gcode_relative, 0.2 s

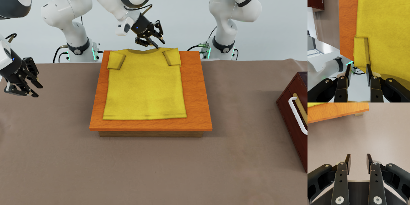R 544 -406 270, -2 25 -97, 98 -20 -8, 34. L 236 24 204, -1 65 -76, 5 -76 -65, 34. Camera 1051 -40 870, -59 3 -80, 4 100 1

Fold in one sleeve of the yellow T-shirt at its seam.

T1 G91 G1 X0.0 Y0.0 Z0.0 A0.0 B0.0 C0.0 S34.0
T2 G91 G1 X9.2 Y-21.1 Z-3.1 A-4.5 B-2.0 C-0.9 S34.0
